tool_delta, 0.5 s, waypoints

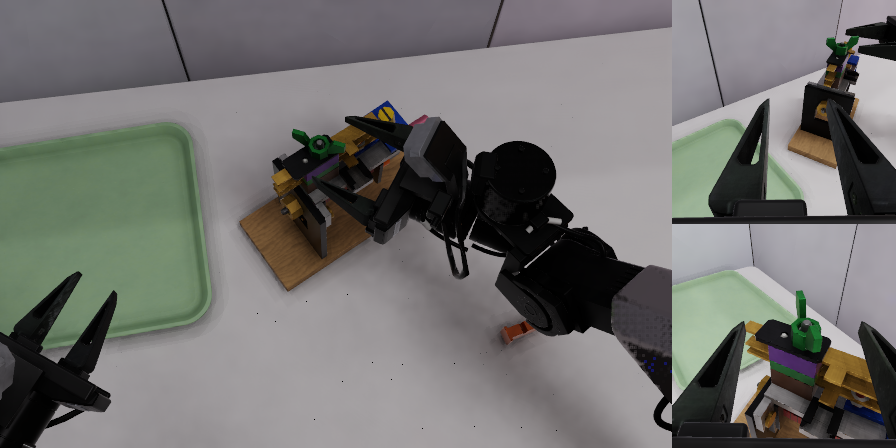R 4 701 341, -89 0 45, 45 0 89, 70. L -210 656 185, 46 0 89, 89 0 -46, 34. Camera 912, 0 93 36, 100 0 0

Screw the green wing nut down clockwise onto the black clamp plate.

R496510501518500499501 L500500500500500500501
